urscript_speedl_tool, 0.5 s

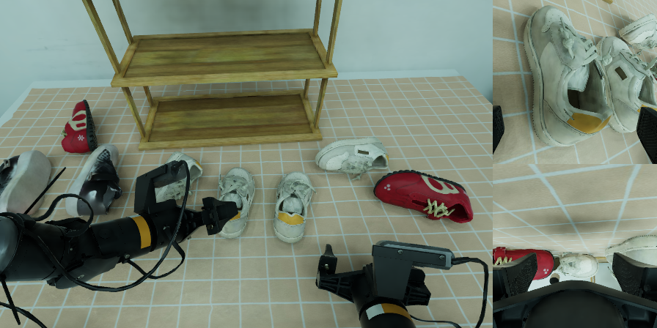R 175 448 205, 14 53 84, -99 0 16, 93. L -75 431 281, 62 53 58, 75 -62 -24, 98. Camera 496, -2 73 68, 100 2 0

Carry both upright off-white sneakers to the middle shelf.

speedl(in_tool([0.000, 0.000, 0.000, 0.00, 0.00, 0.00]), a=5) # right
rq_move(19) # right
speedl(in_tool([-0.072, 0.025, 0.005, 0.47, 0.32, 0.57]), a=5) # left
rq_move(21) # left
